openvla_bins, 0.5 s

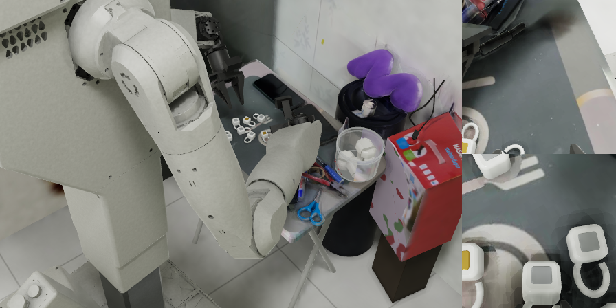R 144 -48 1894, -18 6 98, 96 -20 19, 18. L 12 -138 1822, 35 94 -4, -90 32 -30, 34. Base. Head 0 63. Camera 1381, 0 -68 -74

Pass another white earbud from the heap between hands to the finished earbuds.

128 127 128 128 128 127 82 128 128 128 128 128 128 100 128 128 128 128 128
